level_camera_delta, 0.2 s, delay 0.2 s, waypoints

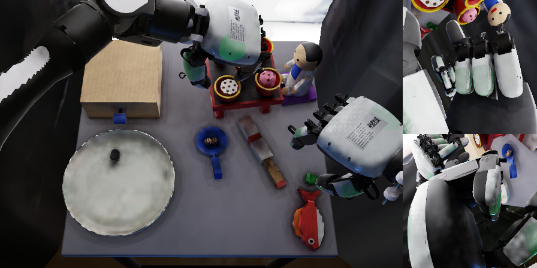R 173 573 215, -69 69 -20, 55 33 -76, 51, tips 36 108 76, 38 32 83, 11 74 12, 24 73 -4, 37 72 -19. L 38 565 359, 14 87 -48, 98 -3 21, 39, tips 50 -106 61, 50 -42 65, 29 -76 1, 46 -71 -7, 57 -73 -27. Camera 702, 0 91 41, 100 0 0

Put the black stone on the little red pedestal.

R500500499500500500504t500499500 L438521475513503501493t500501500i500499500
